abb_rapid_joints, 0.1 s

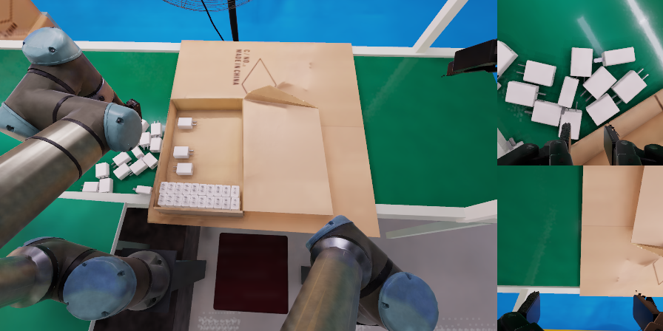R joints 45 -128 110 -96 -70 -40, 378 -362 427, 51 -1 -86, 0 100 -1, 87. L joints 78 -100 127 -117 -90 111, 389 358 135, 0 0 -100, 84 -54 0, 34. Camera 70 -8 750, 36 4 -93, 5 -100 -2
T_ROB_R: MoveAbsJ [45.1,-127.5,110.1,-96.3,-69.7,-40.4], vmax, fine, tool0;
T_ROB_R: g_MoveTo 87.0;
T_ROB_L: MoveAbsJ [78.0,-100.4,127.5,-117.0,-90.2,111.0], vmax, fine, tool0;
T_ROB_L: g_MoveTo 34.2;

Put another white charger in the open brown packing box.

T_ROB_R: g_MoveTo 87.6;
T_ROB_L: MoveAbsJ [81.7,-95.8,131.6,-126.0,-90.1,124.6], vmax, fine, tool0;
